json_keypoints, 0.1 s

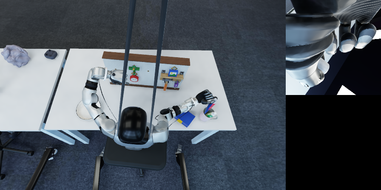R 255 -472 259, -62 -70 37, 75 -66 -1, 16, tips -41 78 127, -38 107 127, -32 75 77, -47 78 73, -57 81 60. L 270 96 333, 7 -14 -99, 1 -99 14, 39, tips 12 72 133, 10 124 131, 14 81 76, 29 84 75, 42 84 66. Camera -196 -47 1057, 48 3 -88, 9 -100 2
{"right": {"points": [328.4, -387.9, 214.8, 241.1, -459.8, 258.8, 268.0, -483.6, 258.5], "thumb": [-41.1, 78.1, 126.9], "index": [-38.4, 107.4, 126.8], "middle": [-32.5, 75.1, 77.3], "ring": [-47.2, 78.0, 73.1], "little": [-57.1, 80.8, 60.0]}, "left": {"points": [261.0, 112.3, 451.5, 270.2, 66.9, 336.9, 269.7, 125.1, 328.9], "thumb": [11.7, 72.0, 133.2], "index": [9.8, 124.0, 131.2], "middle": [13.9, 81.5, 76.5], "ring": [29.1, 83.9, 74.8], "little": [42.4, 84.5, 66.2]}}

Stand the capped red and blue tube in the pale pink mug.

{"right": {"points": [326.3, -389.7, 203.1, 244.2, -466.6, 246.1, 259.0, -480.0, 245.9], "thumb": [-41.0, 77.7, 127.2], "little": [-57.0, 80.8, 59.9]}, "left": {"points": [261.0, 112.3, 451.5, 270.2, 65.1, 337.2, 269.7, 126.9, 328.6], "thumb": [11.8, 72.6, 133.0], "index": [9.9, 123.4, 131.2]}}
